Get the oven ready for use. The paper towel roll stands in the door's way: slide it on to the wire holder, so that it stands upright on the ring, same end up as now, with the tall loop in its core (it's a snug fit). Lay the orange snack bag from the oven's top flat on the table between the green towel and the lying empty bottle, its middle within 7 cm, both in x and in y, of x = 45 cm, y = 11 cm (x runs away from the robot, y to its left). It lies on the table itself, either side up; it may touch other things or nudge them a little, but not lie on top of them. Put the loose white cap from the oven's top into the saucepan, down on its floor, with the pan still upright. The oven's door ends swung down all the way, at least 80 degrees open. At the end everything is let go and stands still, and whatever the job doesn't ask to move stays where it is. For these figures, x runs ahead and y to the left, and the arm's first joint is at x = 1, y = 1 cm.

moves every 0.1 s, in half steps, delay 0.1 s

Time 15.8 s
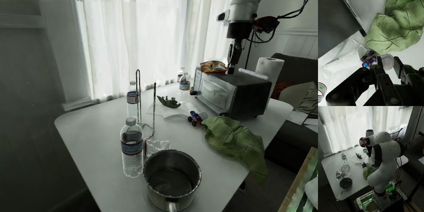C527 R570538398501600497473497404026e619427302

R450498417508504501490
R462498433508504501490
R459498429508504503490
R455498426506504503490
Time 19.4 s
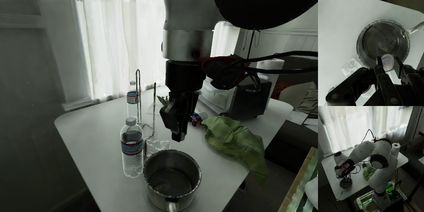C527 R513559322502600498443499418026e608427297

R486508488504508503490
R489506492506506503490
R492504497506506503490
R496500501506504503490
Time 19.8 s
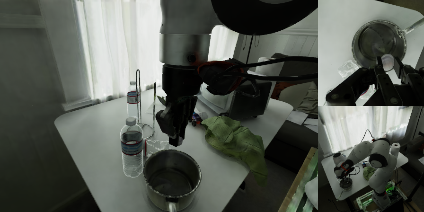C527 R512560320502600498441499419026e606427298

R497500504506504503490
R497498504506504503490
R497498504506502503490
R497498504506502503490
R499498504506502503490
R499498504506502503490
R499498504506502503490
R499498504506502503490
R499498504506502503490
R501500504506502503490
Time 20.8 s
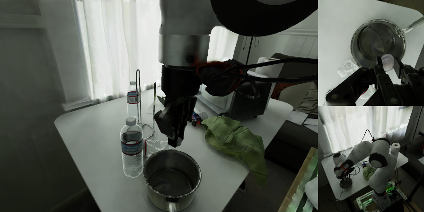C527 R511560320501600498441499419026e606427298

R504500503
R506500503
R508502503
R508502503
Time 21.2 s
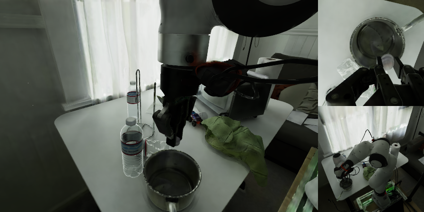C527 R510560320500600499440499420026e605427299

R508502503
R509532505
R509562505
R511580506
R510596504
R507602505
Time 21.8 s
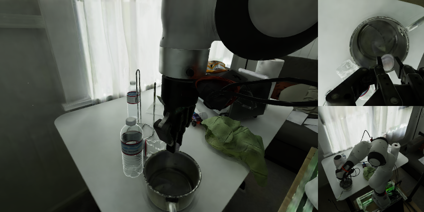C527 R511568321499600500441500420026e601428303

R505596505
R506598503
R504598503
R504594501
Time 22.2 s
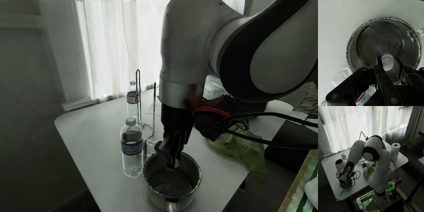C527 R512581321500600501441501419026e590431313

R502586502
R500574502
R496560501
R492546499
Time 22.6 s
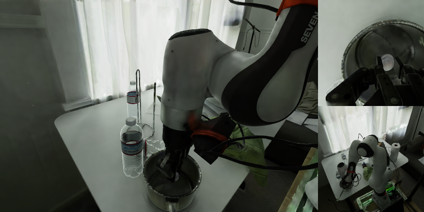C527 R513593321500600500441500420026e581435322

R492536499
R494530501
R495526503
R495524505
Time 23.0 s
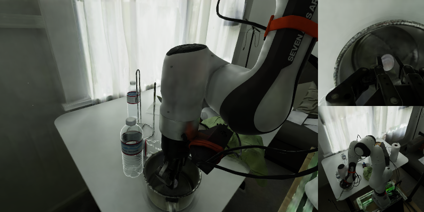C527 R512598321500600499440499420025e576438326

R497522506
R497522506
R497518504
R497512504
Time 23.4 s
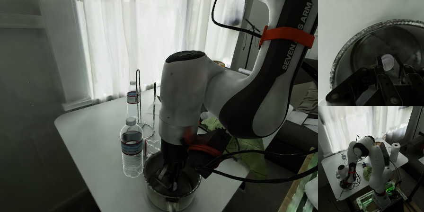C527 R512601321500600499440499420025e574440327

R497508504
R497504506
R499502506
R499502506
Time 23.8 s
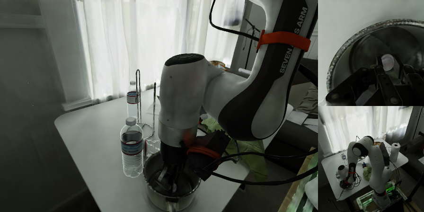C527 R512601321500600499440499420025e572441327

R499502506
R499502506
R499502506
R501502506
R501502504
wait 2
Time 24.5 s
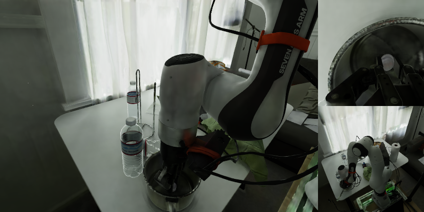C527 R512601321500600500440500420025e572441327

hold
hold
hold
hold
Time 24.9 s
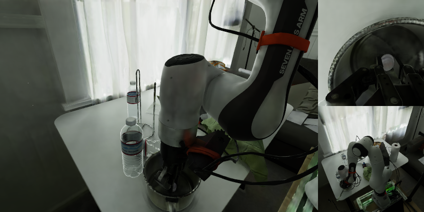C527 R512602321500600500440500420025e572441327

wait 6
R500500500500500500517
R500498500500500500517
R500452500500500500517
R500404500500500500510
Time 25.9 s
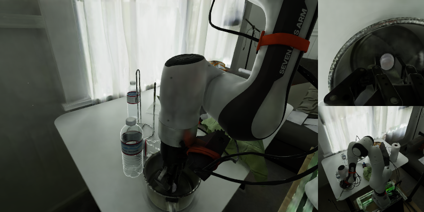C527 R512601321500600500440499420041e575439326

R504360503
R516332513
R535328524507496495500
R548334528509496495500
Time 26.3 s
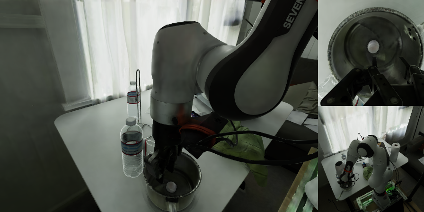C527 R506582320499600497439497421042e586433317

R558354545509500497500
R563372561506504499500
R567404573506508499500
R567430579504510501500
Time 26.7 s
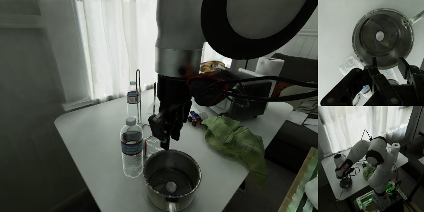C527 R510561328499600501437500423042e602428301

R565450577502512500500
R563462577500512500506
R561466578498512500506
R559468578498512500505
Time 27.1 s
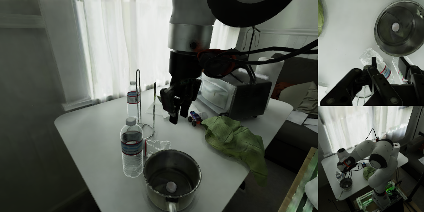C527 R516554341498600504431501428048e610427296

R550476556498508500500
R548476554498506500500
R550474558498508498500
R552468571500508498500
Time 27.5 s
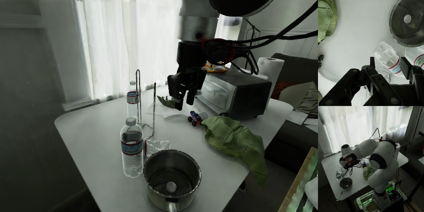C527 R521551352497600504426500433048e612427295

R544472557500506498500
R543470561500506498500
R544470566500506498500
R549466576500508498500
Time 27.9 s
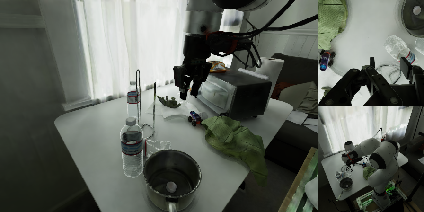C527 R525548362496600505422500438048e613427295

R541472559
R541470561499504496507
R541470563501506496507
R545466574500508498505
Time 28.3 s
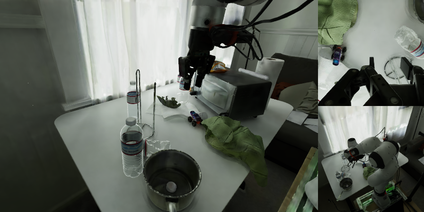C527 R530544372496600507418500442056e613427296

R537474558
R539476561498504498500
R538478565498506498500
R541476575498508498500
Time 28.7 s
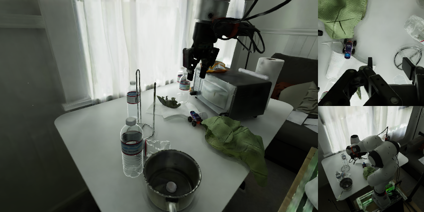C527 R534539383495599509415500447055e613427297

R533484560497504495500
R533486562497504495505
R534488568496506497505
R538486579496508497500
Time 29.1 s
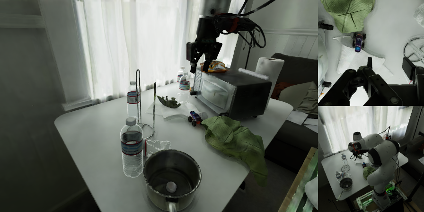C527 R539536393495599510412500453060e611427300

R533490562494504497500
R533490564494504497500
R532490568496504497500
R536488579496506497500
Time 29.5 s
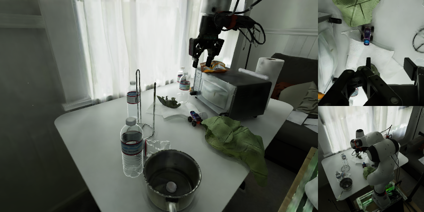C527 R543534404495599511409500458060e610427305

R531492560
R531496563496504497500
R532496568496506497500
R536496579498508498500
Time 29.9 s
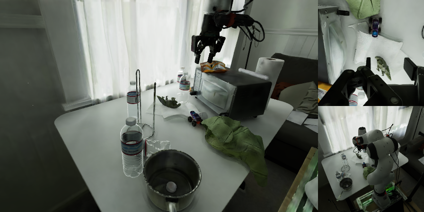C527 R547532415495599512407500463060e608427310

R529496563496504497500
R530500565496506497505
R529500571496506497505
R534500580496508497500
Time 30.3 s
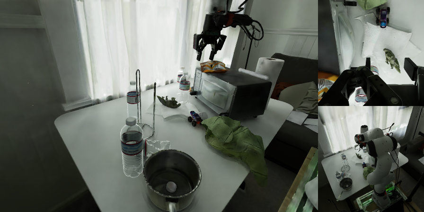C527 R552531425496599514405500468065e607428316

R529502563496506497500
R528504565496506497500
R530506569496508499500
R534504580498510500500
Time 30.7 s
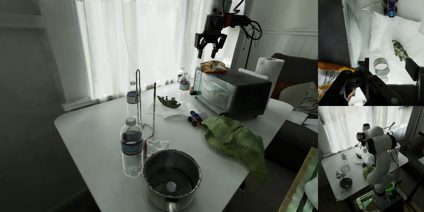C527 R556531436496599515404501473065e605429323

R528506565496508499500
R528508569496508499500
R529508573496508497500
R532508582498510498500
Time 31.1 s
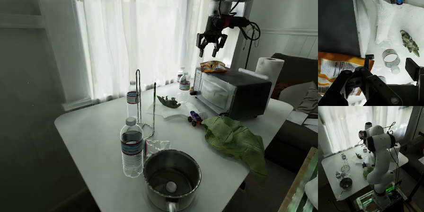C527 R561532447497599517402501478065e604431330

R526508565496508499500
R528510567496508499500
R529510571496510499500
R532508582496512499500
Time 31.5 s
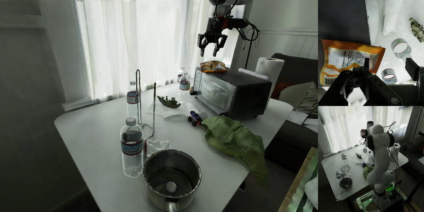C527 R565533458498598518401501483065e603434338

R526508565496508499500
R528508569496508499506
R529510573496510499506
R534508582498512502500
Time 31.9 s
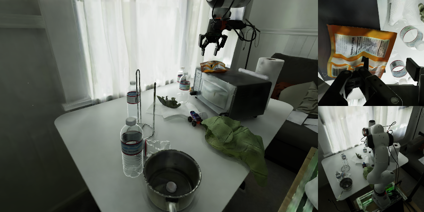C527 R569533469499598520401501489071e602438345

R526508567496510501500
R528510569496510501500
R527510575496510501500
R528510579496510501500
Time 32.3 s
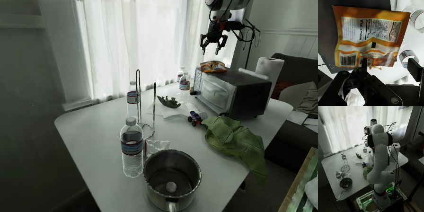C527 R573534479500598521400502494071e601442352

R524510567495508503500
R521510562495508503500
R516510553495508503500
R513508547495506505500
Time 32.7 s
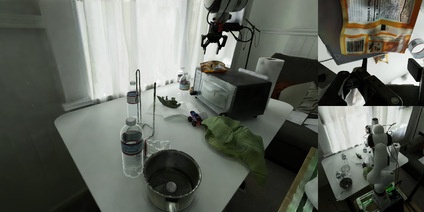C527 R578535490502598522400502499071e600449360

R512508540495506505500
R511506532495504505500
R508506526495504505500
R507506521495504505500
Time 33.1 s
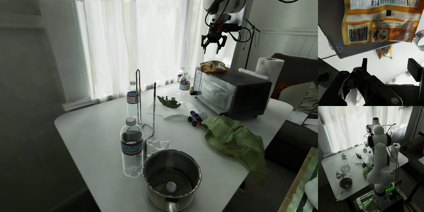C527 R580535496503597523400503502071e600453364

R505506517495502505500
R506506515493502507500
R508506515493502507500
R504506511493502507500
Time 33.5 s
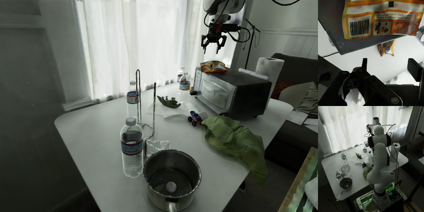C527 R581535499504597523400503504071e600456366

R501506504495502507500
R498508500495500507500
R499506496495500507500
R499506494495500507500
